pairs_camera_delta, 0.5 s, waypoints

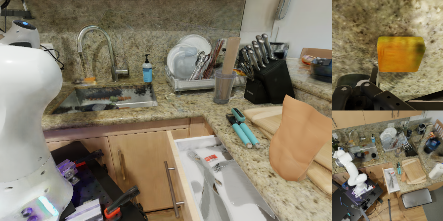R -706 -119 858, -45 64 63, -53 37 -76, 89. Camera 515, -1 -89 -46

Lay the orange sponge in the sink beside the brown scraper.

position x=-2 y=+0 z=+12 rotation rx=+1.2 ry=+0.3 rz=-0.6 grip=+1
